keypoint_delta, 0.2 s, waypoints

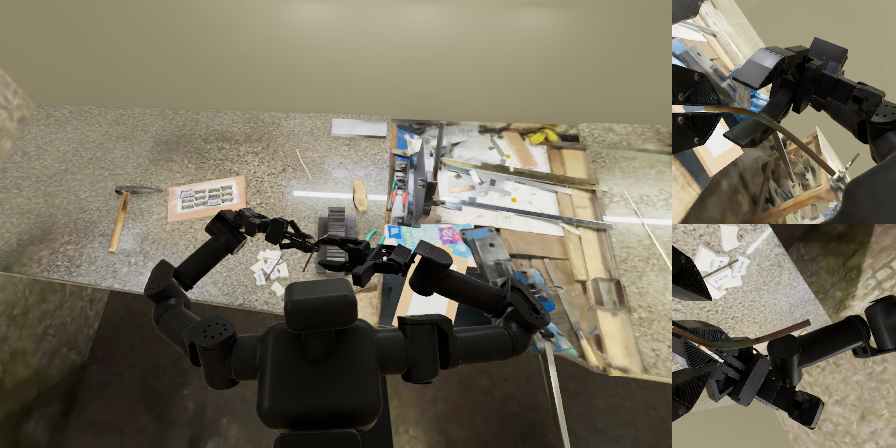R -70 1001 443, -89 36 27, -11 -76 64, 61. L -81 1022 468, 92 13 -38, -39 54 -75, 5. Camera 1289, -2 88 47, 100 2 0

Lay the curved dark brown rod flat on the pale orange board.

R482480484492489493491474487 L500500500502497504498503496
